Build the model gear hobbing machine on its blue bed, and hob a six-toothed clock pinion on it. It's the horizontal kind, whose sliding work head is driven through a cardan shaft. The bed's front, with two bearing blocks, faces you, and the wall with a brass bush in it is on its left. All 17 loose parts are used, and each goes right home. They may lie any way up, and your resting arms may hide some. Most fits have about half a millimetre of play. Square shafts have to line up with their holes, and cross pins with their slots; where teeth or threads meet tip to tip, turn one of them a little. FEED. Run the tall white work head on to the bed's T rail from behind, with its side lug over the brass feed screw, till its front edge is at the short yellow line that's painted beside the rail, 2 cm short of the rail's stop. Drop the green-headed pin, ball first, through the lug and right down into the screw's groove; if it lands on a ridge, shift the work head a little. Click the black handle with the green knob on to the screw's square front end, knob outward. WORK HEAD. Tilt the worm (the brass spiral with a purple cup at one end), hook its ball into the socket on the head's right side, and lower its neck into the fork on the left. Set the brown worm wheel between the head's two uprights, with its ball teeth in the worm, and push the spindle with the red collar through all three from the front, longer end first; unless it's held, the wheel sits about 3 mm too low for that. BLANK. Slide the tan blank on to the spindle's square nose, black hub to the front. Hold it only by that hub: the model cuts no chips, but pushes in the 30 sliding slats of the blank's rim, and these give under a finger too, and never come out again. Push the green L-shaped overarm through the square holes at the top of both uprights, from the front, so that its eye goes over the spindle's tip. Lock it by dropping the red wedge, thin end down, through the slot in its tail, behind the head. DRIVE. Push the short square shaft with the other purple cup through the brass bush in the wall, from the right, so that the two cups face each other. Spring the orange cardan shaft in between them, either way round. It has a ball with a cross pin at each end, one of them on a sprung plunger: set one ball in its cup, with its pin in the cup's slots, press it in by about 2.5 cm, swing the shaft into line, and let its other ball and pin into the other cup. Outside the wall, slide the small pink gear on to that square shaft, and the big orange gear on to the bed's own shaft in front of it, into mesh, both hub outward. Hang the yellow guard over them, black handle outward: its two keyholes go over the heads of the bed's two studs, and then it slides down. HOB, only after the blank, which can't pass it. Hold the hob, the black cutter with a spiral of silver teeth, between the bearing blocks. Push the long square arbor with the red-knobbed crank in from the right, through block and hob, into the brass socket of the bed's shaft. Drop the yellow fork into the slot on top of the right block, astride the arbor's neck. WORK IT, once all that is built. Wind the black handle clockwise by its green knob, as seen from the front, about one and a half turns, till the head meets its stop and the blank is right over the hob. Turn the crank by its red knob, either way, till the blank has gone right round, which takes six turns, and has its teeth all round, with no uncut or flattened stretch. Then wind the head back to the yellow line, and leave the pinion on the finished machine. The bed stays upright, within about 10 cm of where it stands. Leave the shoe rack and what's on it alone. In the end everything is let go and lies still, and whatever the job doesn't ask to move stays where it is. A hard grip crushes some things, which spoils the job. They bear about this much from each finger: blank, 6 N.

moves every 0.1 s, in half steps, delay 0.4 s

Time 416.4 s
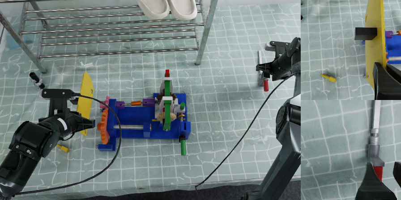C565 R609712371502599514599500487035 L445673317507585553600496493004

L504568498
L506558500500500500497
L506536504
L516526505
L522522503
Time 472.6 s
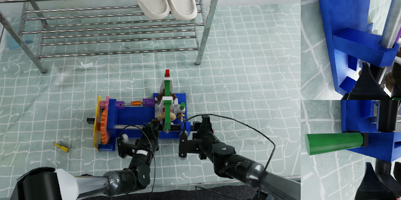C565 R535707320485574565502434575036 L502706320526552581501415553039

L480454467498506496500
L478454465496506496500
L477448489498510494500
L473444513500516494500
L472436529502520492500
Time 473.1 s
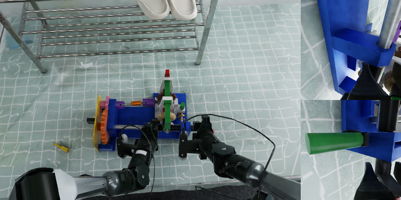C565 R535707320485574565501434575037 L501704320527551581501415553039

L483452521502516494500
L479452513504518496500
L471444510506520496500
L465436512508522496500
L460432508514524501500
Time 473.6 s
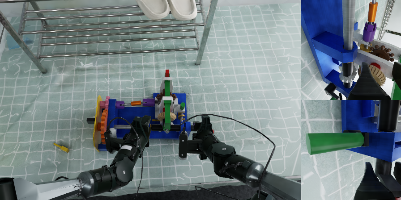C565 R535707320485574565502434575037 L495692321535549580501415552039

L456434500516524503500
L454438496516524505500
L449442487517522511500
L445446479519522515500
L449452475519522517500
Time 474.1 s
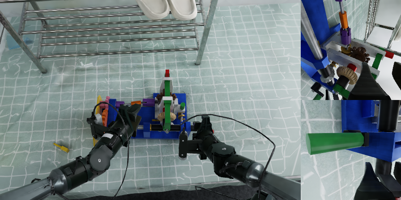C565 R535707320485574565502434575037 L487679325545543578504411546039

L448458469519520521500
L444464463519520525500
L462478468513514521500
L462486466513514527500
L456490464514514533500
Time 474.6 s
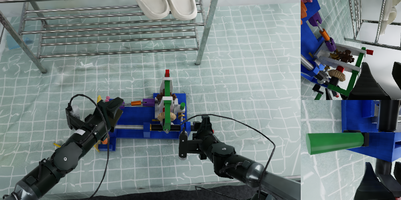C565 R535707320485574565502434575037 L475667324551536578516407532039

L448492461516512539500
L448496459516512543500
L448500463512508545500
L448506465510506547500
R491476481500502502500 L454506469506504542500
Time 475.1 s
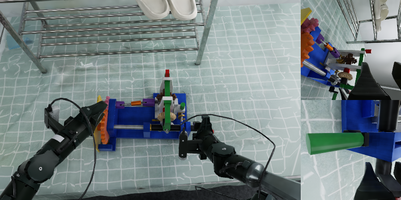C565 R535707320485574565502434575037 L464661319551536578536408519039

R484454463500502504500 L457504476506504538500
R484446457498502506500 L465500480504504532500
R466462460494506508500 L469500482502502530500
R446478465489508509500 L469498484502502530500
R432484468487512513500 L465498484500500530500
